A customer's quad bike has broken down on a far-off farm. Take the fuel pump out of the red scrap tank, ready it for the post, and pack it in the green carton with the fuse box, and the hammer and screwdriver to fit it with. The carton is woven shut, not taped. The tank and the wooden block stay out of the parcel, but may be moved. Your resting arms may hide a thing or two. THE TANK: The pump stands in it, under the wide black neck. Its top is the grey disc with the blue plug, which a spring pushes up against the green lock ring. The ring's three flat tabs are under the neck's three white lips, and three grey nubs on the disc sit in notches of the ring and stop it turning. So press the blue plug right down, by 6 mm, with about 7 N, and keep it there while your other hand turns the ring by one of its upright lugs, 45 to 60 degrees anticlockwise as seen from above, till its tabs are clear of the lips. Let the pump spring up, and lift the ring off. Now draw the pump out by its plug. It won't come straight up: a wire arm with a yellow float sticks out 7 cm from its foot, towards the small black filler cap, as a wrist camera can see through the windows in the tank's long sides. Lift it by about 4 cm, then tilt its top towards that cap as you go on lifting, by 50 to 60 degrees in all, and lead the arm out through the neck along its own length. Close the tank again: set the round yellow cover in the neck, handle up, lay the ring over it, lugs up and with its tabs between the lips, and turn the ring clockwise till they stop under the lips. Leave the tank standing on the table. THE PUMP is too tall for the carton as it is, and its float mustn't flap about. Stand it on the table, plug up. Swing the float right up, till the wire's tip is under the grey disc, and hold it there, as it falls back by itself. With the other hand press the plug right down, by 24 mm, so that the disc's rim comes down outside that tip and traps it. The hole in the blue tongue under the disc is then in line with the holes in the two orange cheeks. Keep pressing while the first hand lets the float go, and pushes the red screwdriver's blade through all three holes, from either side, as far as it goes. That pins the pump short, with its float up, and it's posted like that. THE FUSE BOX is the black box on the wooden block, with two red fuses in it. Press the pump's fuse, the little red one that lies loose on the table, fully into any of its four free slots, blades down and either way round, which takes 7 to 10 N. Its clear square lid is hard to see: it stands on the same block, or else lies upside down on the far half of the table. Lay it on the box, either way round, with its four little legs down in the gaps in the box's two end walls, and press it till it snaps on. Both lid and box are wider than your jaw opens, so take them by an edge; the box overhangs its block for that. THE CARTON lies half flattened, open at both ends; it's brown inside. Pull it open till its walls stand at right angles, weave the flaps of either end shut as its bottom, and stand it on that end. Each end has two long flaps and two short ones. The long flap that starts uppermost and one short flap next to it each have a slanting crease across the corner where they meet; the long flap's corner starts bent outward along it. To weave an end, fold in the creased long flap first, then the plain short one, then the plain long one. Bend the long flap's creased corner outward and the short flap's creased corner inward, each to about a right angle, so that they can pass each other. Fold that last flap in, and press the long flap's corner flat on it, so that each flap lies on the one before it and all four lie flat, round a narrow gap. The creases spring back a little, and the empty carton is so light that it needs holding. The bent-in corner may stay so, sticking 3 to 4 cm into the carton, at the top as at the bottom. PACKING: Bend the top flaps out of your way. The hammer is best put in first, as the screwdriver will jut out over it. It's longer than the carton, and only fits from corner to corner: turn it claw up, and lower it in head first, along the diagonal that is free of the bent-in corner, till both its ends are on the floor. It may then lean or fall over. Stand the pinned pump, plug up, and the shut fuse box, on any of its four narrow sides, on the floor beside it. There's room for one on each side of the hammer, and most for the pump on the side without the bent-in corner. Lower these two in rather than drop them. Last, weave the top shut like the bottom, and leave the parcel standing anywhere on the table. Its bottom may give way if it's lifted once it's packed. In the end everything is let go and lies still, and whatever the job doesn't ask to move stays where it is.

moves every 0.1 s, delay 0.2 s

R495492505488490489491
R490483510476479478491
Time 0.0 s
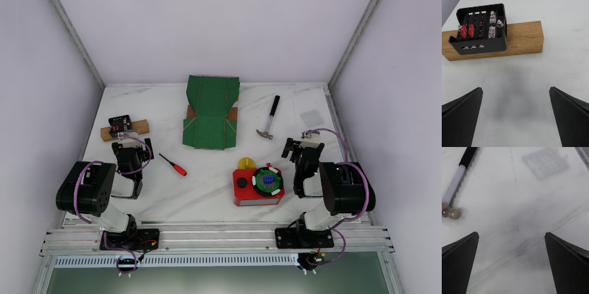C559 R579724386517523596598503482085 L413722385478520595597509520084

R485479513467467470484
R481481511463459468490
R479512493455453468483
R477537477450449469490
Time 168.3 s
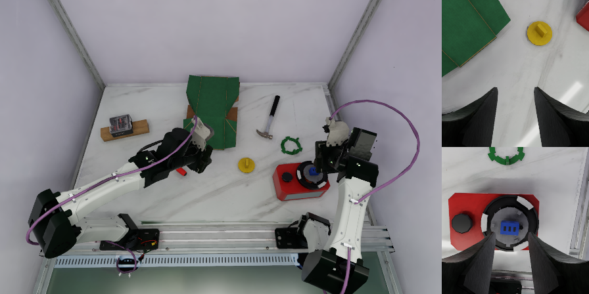C559 R585694351495573568600499509042 L484694358559554560574495433045

R501510496496502501500 L399490505487462510500
R501510496496501501500 L402484505489462508500
R501510496496501501500 L406485502489465507500
R501510496496501501500 L412486500489467506500
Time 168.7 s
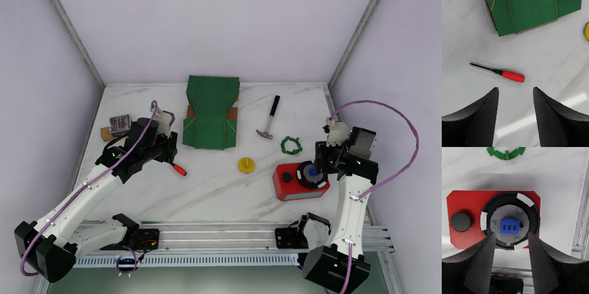C559 R585695350495575566600500508042 L453688363530562573594495465043

R501510496496501501500 L441495496490478505500
R501510496496501501500 L471504493491489504500
R501510496496501501500 L492513492491497504500
R501510496496501501500 L498514494492500504500
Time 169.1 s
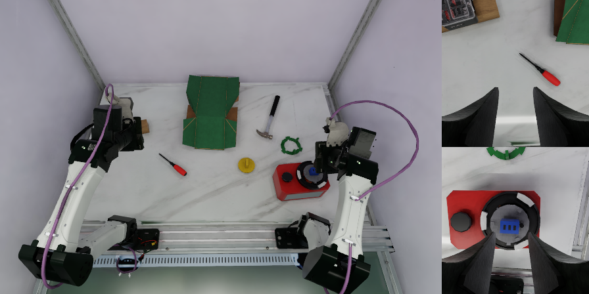C559 R585695350495575566600500508042 L428680365504564576600496498043

R501509497496501501500 L498512496494499503500
R501506498 L497510497494499503500
R501504500 L497510498495499503500
R501503500 L498510498495499503500
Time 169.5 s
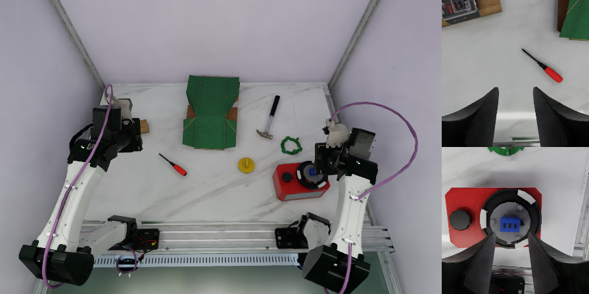C559 R585696349495576564600501507042 L427681364503566575600497499043

R501503501 L498510498495499503500
R501503500 L498510498495499503500
R501503500 L497510498495499503500
R501502500 L497510498495499503500
R500502501 L497510498495499503500
R500502501 L497510498495499503500
R500502501 L497510498495499503500
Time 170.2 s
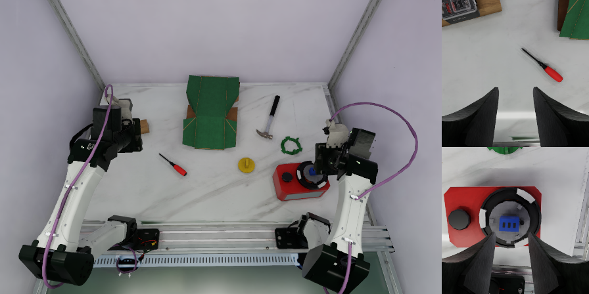C559 R585697349495577564600501507042 L427681364503567574600497499043

R500502501 L497509498495499503500
R500502501 L497506499497499502500
R500502501 L498503499
L498501499
L498501499
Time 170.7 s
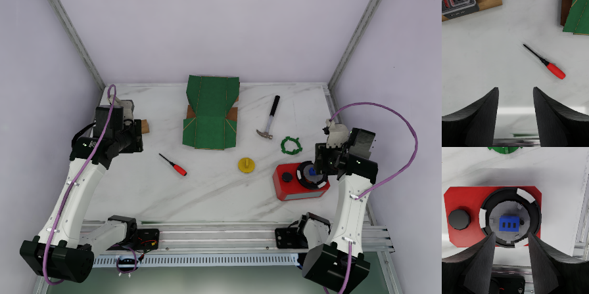C559 R585697349495577564600501507042 L427683364502570572600498499043

L498501500
L498501500
L498501499
L498501499
L498501500
R499509504500501499500 L498501500
R497517507500502499500 L498501500
R498518509 L498501500
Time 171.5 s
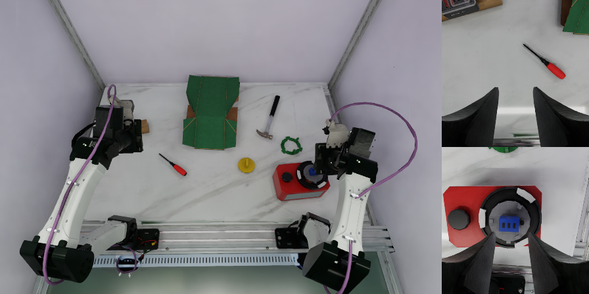C559 R585697349495578563600501506042 L427683364502570572600498499043

R499514511503503499500 L498501499
R502508513505504499500
R502508513505503499500
R501506512504503499500
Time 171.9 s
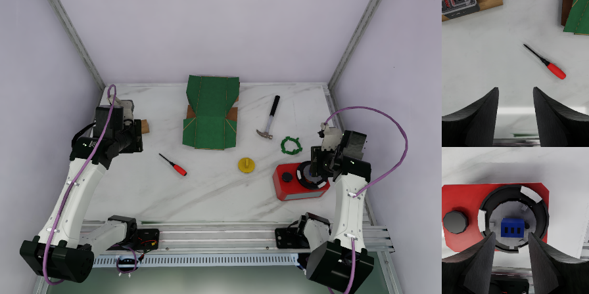C559 R584704350496580560600502505042 L427683364502570572600499499043

R501501511504502499500
R501501509504501499500
R501503507503501499500
R501506506503501499500
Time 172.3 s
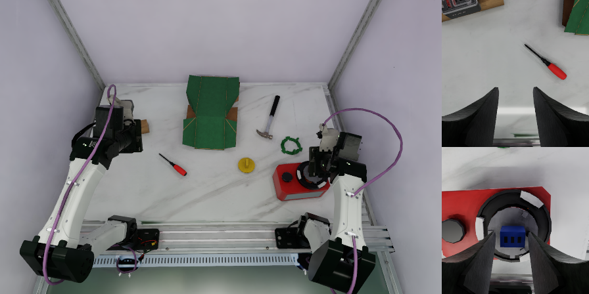C559 R584707351497579561600502503042 L427683364501570572600499499043

R501506505503500499500
R501502506503500499500
R500501504
R500500503
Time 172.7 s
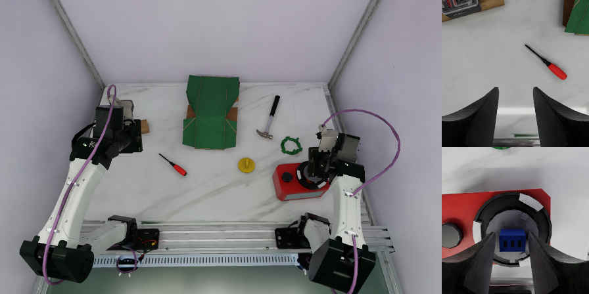C559 R584709352498578562600501502042 L427683364501570572600499499043

R499500502
hold
hold
hold
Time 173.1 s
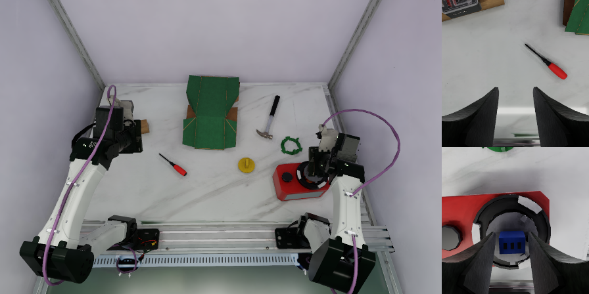C559 R584709353498578563600501502042 L427683363501570572600499499043

hold
hold
hold
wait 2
R500500500501500500460
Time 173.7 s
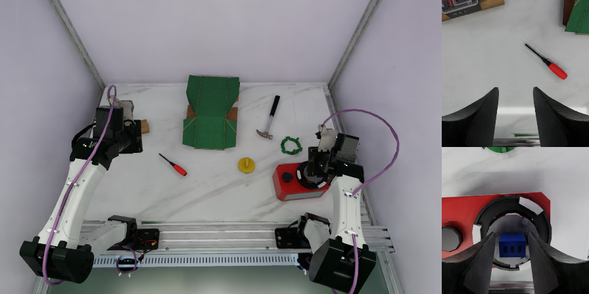C559 R584709353498578563600501502042 L427683363501570572600499499043

R500499500501500500460
R500499500501500500471
R500500500500500500471
R500499500500500500471
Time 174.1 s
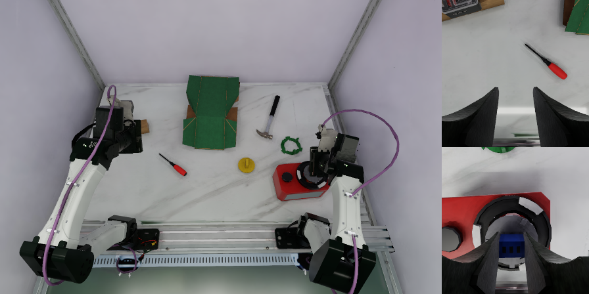C559 R584709353498577563600501502030 L427683363501570572600499499043

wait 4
R500498502501498500490
R501496504502496499490
R501494506503494499490
R501492508503492499490
R500490508503492499490
R500488508503493499490
R500486507504495499490
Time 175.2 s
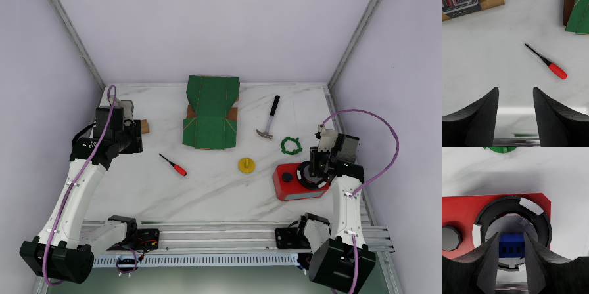C559 R584710353497578563600501504030 L427683363501570572600499499043

R500484507504496499490
R501483507504496499490
R501482507504496499490
R500481506504496499490
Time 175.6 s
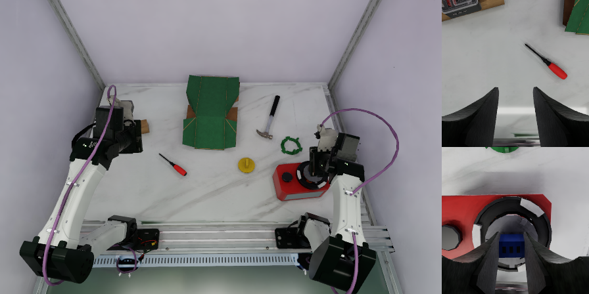C559 R584710353496578563600500506030 L427683363501570572600499499043

R500480505503497499490
R500479505503497500490
R500477506504497500490
R500476508505497499490
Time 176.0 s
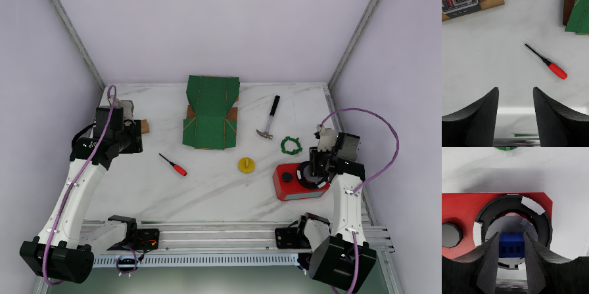C559 R584710352495579561600501507030 L427683363501570572600499499043

R500475509506497499490
R501474509506497499490
R501473509506498499490
R500471510506497498490
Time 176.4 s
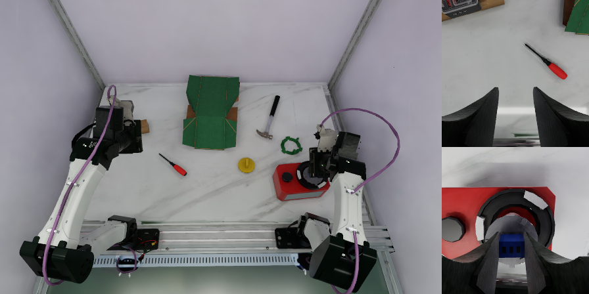C559 R583709351494581559600502507030 L427683363501570572600499499043

R499470510506497497490
R499469510507498495490
R499468510507498494490
R499469509507499492490
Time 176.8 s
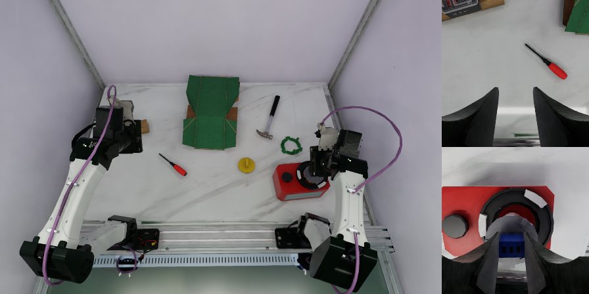C559 R583706351494581558600502507030 L427683363501570572600499499043

R498467508507500490490
R497467508508501489490
R498467507508502488490
R499467506508503489490
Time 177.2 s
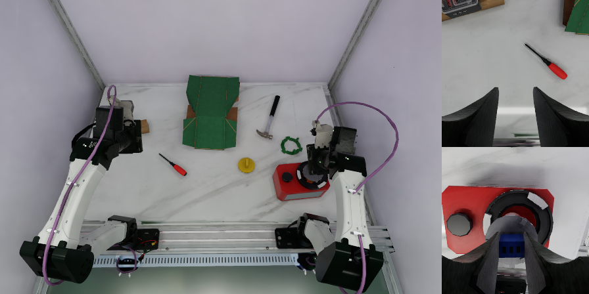C559 R581703351497581558599496512030 L427683363501570572600499499043

R499468505508504488490
R498465506509504489490
R498462507511504488490
R499459509513504488490
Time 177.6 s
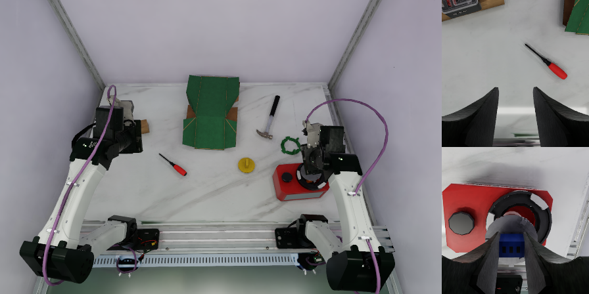C559 R578702351504582557598485514030 L427683363501570572600499499043

R500457512514505487490
R505456515516505490490
R506455518517506489490
R507455520518506489490
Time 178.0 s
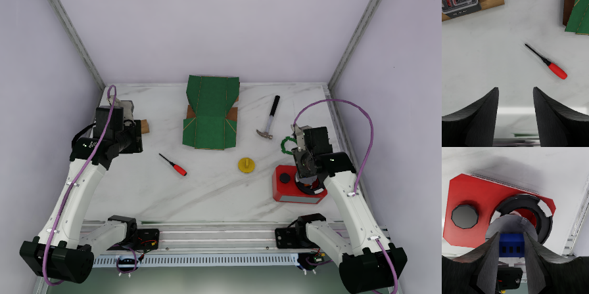C559 R574702348508584554596479518030 L427683363501570572600499499043

R506457520517506489490
R502461518516505490490
R501468516514505490490
R499471515513505490490
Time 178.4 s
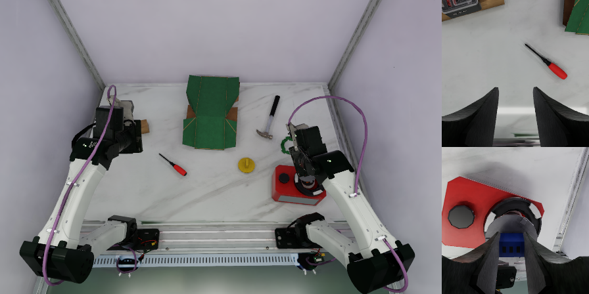C559 R573698348516579558593468517030 L427683363501570572600499499043

R502471515512505492490
R505471516513506495490
R506471516513506497490
R507471516513505498490
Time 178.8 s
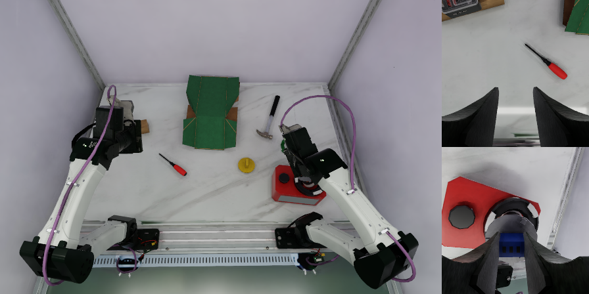C559 R571697348522577559590461518030 L427683363501570572600499499043

R506471516512504497490
R506471516512504497490
R506471516512504497490
R506471516512504497490
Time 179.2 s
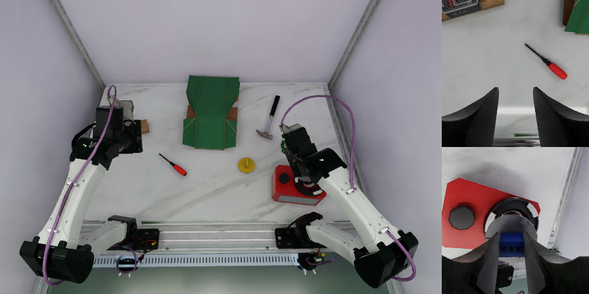C559 R571697348523577559590461516030 L427683363501570572600499499043

R506472515512504497490
R506472515512503497490
R506472515512503497490
R506472516512503497490
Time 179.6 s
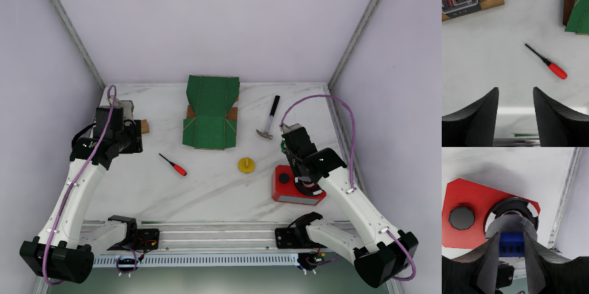C559 R571697348523577559591461516030 L427683363501570572600499499043

R506472516512503497490
R506472515512503497490
R506472516512503497490
R506472516512503497490
R506472516512503497490
R506472516512503497490
R507472516512503497490
R506473515512503497490
R506476515511503497490
R507480513510503497490
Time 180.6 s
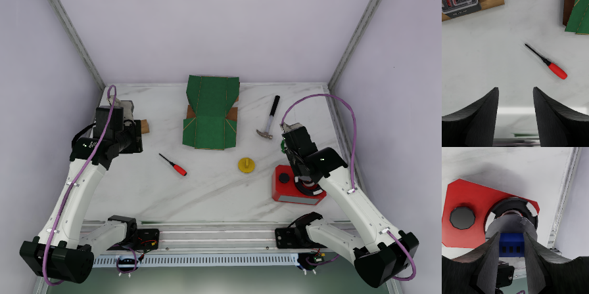C559 R571696349523577560591461515030 L427683363501570572600499499043

R507481513510503497490
R507481513509503497490
R504481511509506495490
R501481510509509493490
R502481510509509493490
R502484508509512493490
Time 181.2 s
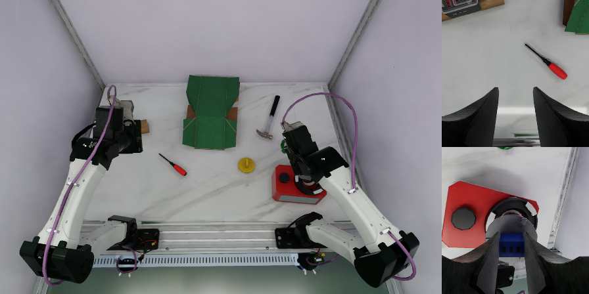C559 R570694349524576561591461514030 L427683363501570572600499499043

R503484506509514494490
R503485505509513494490
R502487504508513494490
R502487502508514495490
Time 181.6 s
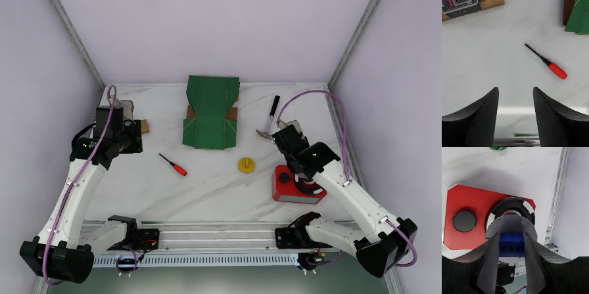C559 R569693349531573560589456509030 L427683363501570572600499499043

R502486502507512496490
R501487501507510494490
R500487501506508492490
R499488501506506488490
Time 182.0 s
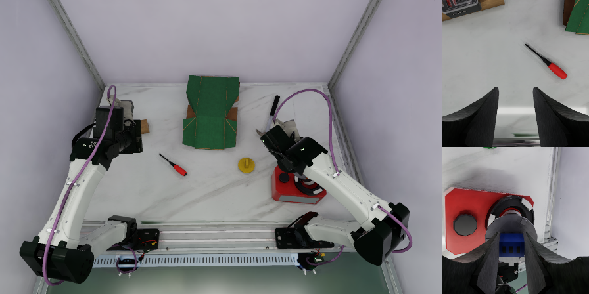C559 R567694350541571558587451499030 L427683363501570572600499499043

R500500500500500500490
R500500500500500500490
hold
hold
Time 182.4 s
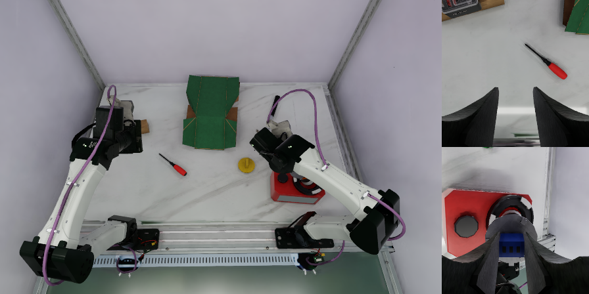C559 R565694350545569557584446497030 L427683363501570572600499499043

hold
hold
R501501498502501498490
R503502497503503496490
R503502497503503494490
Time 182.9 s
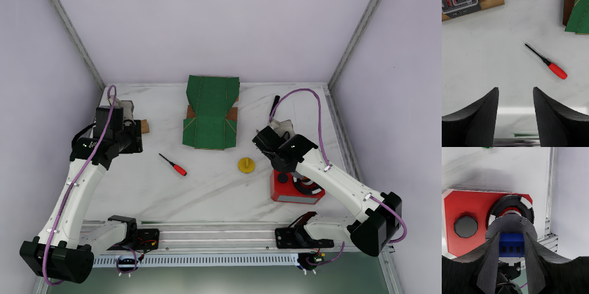C559 R565694350544569557585448497030 L427683363501570572600499499043

R506502498503505491490
R507502498502504488490
R507502499501504487490
R507500499501504486490
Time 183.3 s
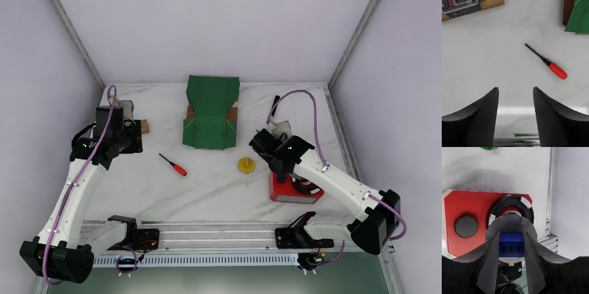C559 R564694349545567559584446496030 L427683363501570572600499499043

R508499498500504485490
R508497498500504484490
R508495497500503484490
R510492497500503483490
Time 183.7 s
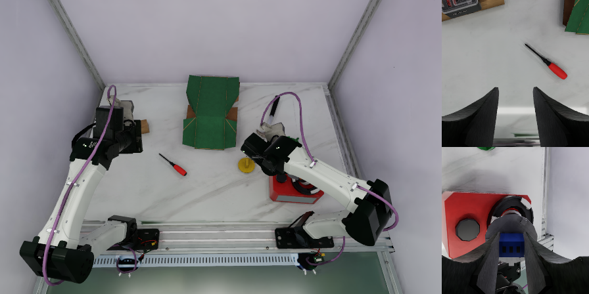C559 R562696350551563558580440495030 L427683363501570572600499499043

R510491497500503483490
R511490497500503486490
R512489497500502488490
R514489497500502490490
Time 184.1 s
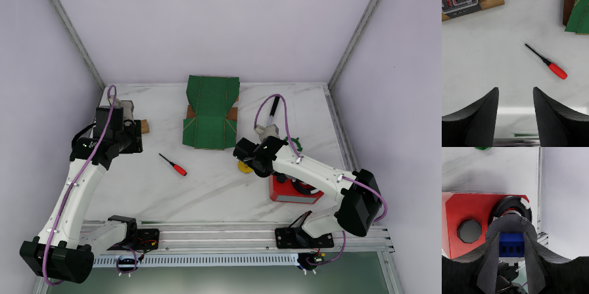C559 R560697350557559558575434495030 L427683363501570572600499499043

R514489497500501491490
R514489497500501490490
R514489497500501490490
R514489497499501490490
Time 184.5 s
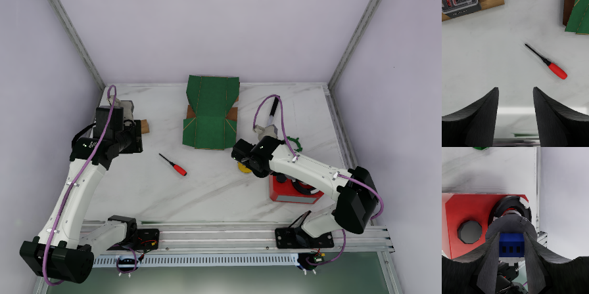C559 R560697350558558558574433493030 L427683363501570572600499499043

R514489497499500490490
R514489497499500490490
R514489497499500490490
R514489497499500490490
R514489497499500490490
R514489497499500490490
R513489497498500490490
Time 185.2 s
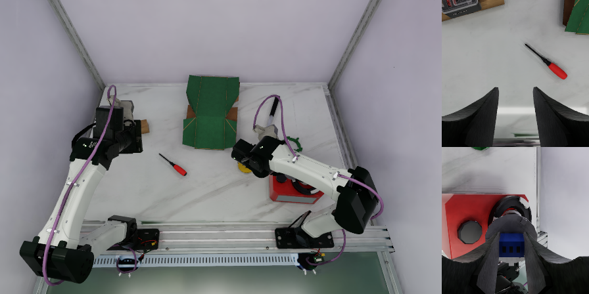C559 R560697350558558558574433493030 L427683363501570572600499499043

R512491496497500491490
R511493495497500492490
R510496495496500493490
R510497495496500494490
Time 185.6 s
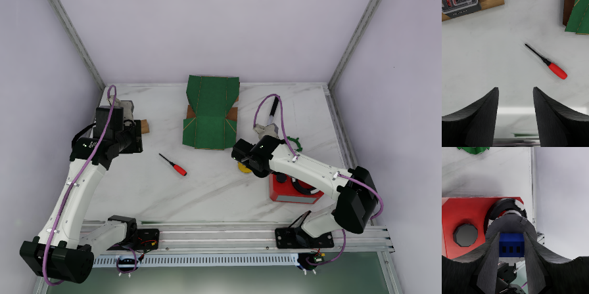C559 R561695351559554559572431491030 L427683363501570572600499499043

R509497494496500494490
R509497494496500494490
R509497494496500494490
R509497494496500494490
R509497494496500494490
R509497495496500494490
R507498496496500495490
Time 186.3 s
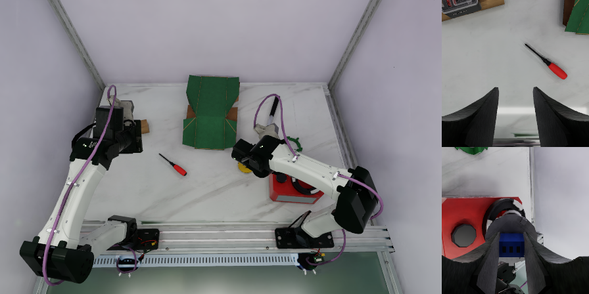C559 R561695351560554559572431491030 L427683363501570572600499499043

R507498496497500496490
R506498496497500496490
R506499496497500496490
R507498496496500492490
R507498496496500489490
R509496496496500488490
R511493496496499488490
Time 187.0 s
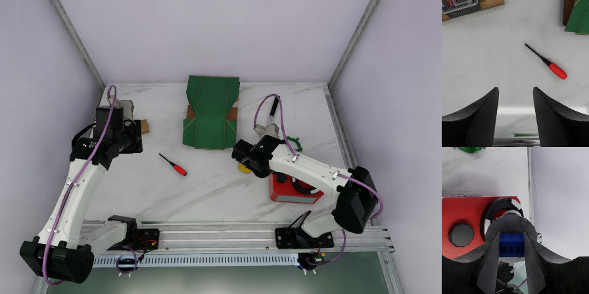C559 R562695350561553559570429491030 L427683363501570572600499499043

R512491495497500491490
R513489495497500492490
R514489495497500492490
R514489495497500493490
